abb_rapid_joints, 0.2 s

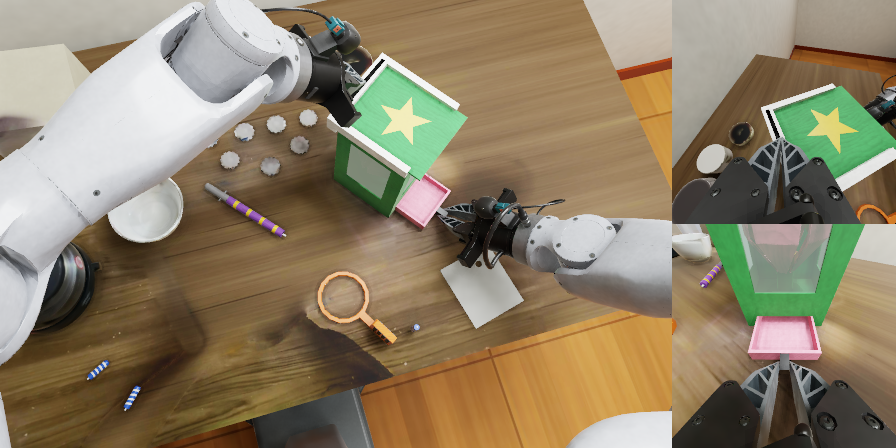R joints -29 -15 -38 -88 68 -24 7, 339 -315 17, 60 45 -66, 60 -80 0, 10. L joints 13 -81 -1 -66 -62 38 -23, 496 -190 226, 18 -65 -74, -97 -26 -1, 0. Camera 142 -34 870, 26 -11 -96, -27 -96 4
T_ROB_R: MoveAbsJ [-28.7,-15.3,-38.1,-87.9,68.4,-24.3,6.5], vmax, fine, tool0;
T_ROB_R: g_MoveTo 9.9;
T_ROB_L: MoveAbsJ [13.1,-81.0,-0.8,-65.8,-61.8,38.1,-22.7], vmax, fine, tool0;
T_ROB_L: g_MoveTo 0.0;

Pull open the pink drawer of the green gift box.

T_ROB_R: MoveAbsJ [-28.8,-15.3,-38.2,-87.8,68.4,-24.5,6.6], vmax, fine, tool0;
T_ROB_R: g_MoveTo 22.9;
T_ROB_L: MoveAbsJ [13.2,-81.2,-0.5,-65.6,-61.8,38.4,-22.6], vmax, fine, tool0;
